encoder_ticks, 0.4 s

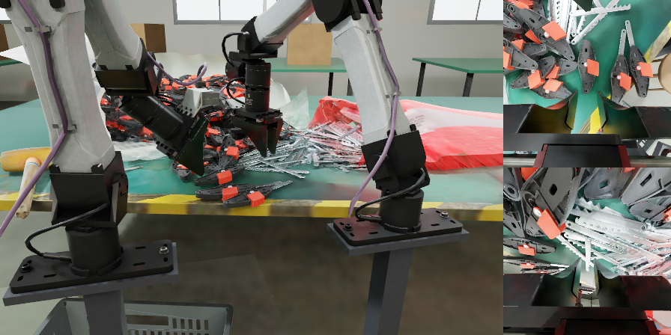R joints 22 118 90 -60 -1 -10, 340 -101 44, 3 2 -100, 52 -85 -1, 25. L joints -15 82 36 -10 37 42, 265 72 46, 27 -70 -66, -93 -36 0, 41. Camera -462 124 316, 91 -22 -36, -23 -97 0
2293,3393,3073,1369,2041,1933,25,1878,2976,2453,1930,2472,2526,41

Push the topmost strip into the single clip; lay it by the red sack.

2291,3411,3051,1412,2041,1930,25,1846,3037,2438,2024,2452,2481,42
